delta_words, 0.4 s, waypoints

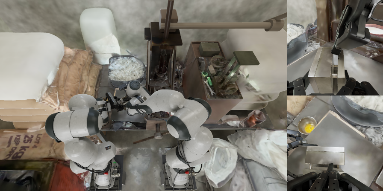R -113 1066 649, -18 94 29, 85 0 53, 0. L -164 1097 638, 72 50 48, 55 1 -83, 74. Camera 1266, 0 84 54, 100 0 0

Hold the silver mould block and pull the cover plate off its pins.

R left 4 up 13 away 5 tipnear 2 tipright 1 close 1 L left 2 up 2 near 1 open 16
